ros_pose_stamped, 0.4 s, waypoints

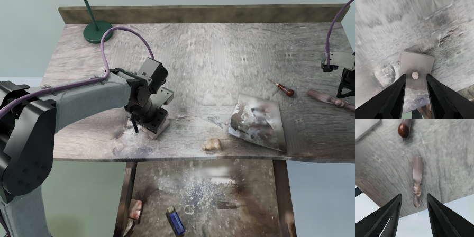R 473 -398 83, 3 8 -100, 90 -44 0, 47. L 373 152 27, 17 -8 -98, -47 -88 -1, 39. Camera 19 29 672, 50 7 -86, 5 -100 -5
right_pose: {position: {x: 0.4726, y: -0.3976, z: 0.0831}, orientation: {x: -0.849, y: -0.527, z: -0.034, w: 0.024}}
right_gripper: {position: 0.0468}
left_pose: {position: {x: 0.3729, y: 0.1515, z: 0.0271}, orientation: {x: 0.966, y: -0.243, z: 0.091, w: 0.019}}
left_gripper: {position: 0.0389}

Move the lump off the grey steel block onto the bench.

right_pose: {position: {x: 0.4723, y: -0.3975, z: 0.0829}, orientation: {x: -0.849, y: -0.526, z: -0.038, w: 0.019}}
right_gripper: {position: 0.0479}
left_pose: {position: {x: 0.3776, y: 0.1505, z: 0.0252}, orientation: {x: 0.966, y: -0.240, z: 0.095, w: 0.020}}
left_gripper: {position: 0.0281}
